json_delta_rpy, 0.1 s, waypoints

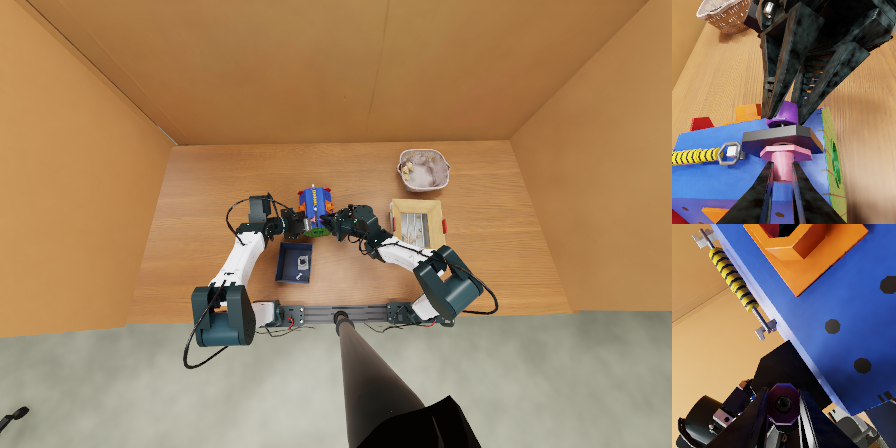R 318 72 140, 40 86 -32, -56 -5 -83, 19. L 313 121 142, 33 -78 -54, -91 -10 -41, 12. Camera 19 35 896, 35 -1 -94, -2 -100 0

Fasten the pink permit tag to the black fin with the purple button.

{"right": {"position": {"x": -1.5, "y": 9.3, "z": 0.6}, "rotation": {"roll": -0.2, "pitch": 0.5, "yaw": 0.3}, "grip": 0.00}, "left": {"position": {"x": -1.1, "y": -2.7, "z": 0.4}, "rotation": {"roll": -0.5, "pitch": 0.2, "yaw": -0.3}, "grip": 0.00}}
